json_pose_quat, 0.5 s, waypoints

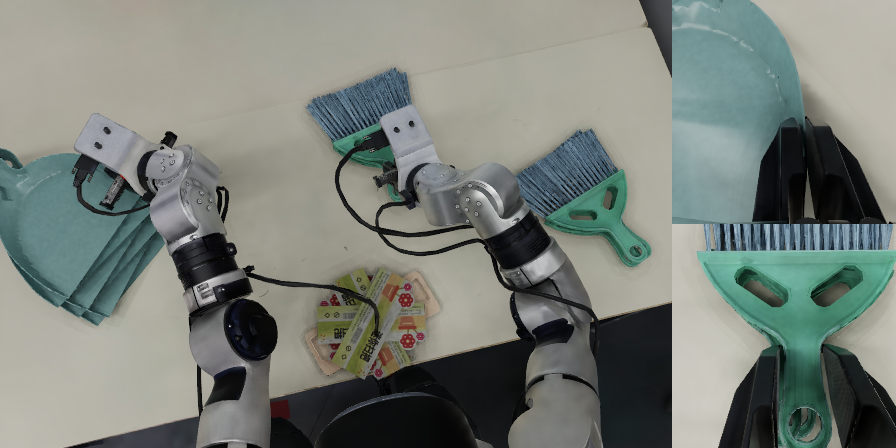R 397 -121 36, 58 12 -81, 21 -98 0, 24. L 457 241 93, 48 61 -63, 78 -62 0, 4. Camera 88 38 937, 26 -6 -96, -23 -97 0
{"right": {"position": [0.397, -0.121, 0.036], "rotation": [0.033, -0.945, -0.098, -0.309], "gripper": 0.024}, "left": {"position": [0.457, 0.241, 0.093], "rotation": [0.187, -0.815, -0.391, -0.385], "gripper": 0.004}}

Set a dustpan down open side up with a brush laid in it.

{"right": {"position": [0.398, -0.121, 0.074], "rotation": [0.034, -0.945, -0.098, -0.311], "gripper": 0.009}, "left": {"position": [0.456, 0.241, 0.127], "rotation": [0.188, -0.816, -0.390, -0.383], "gripper": 0.000}}
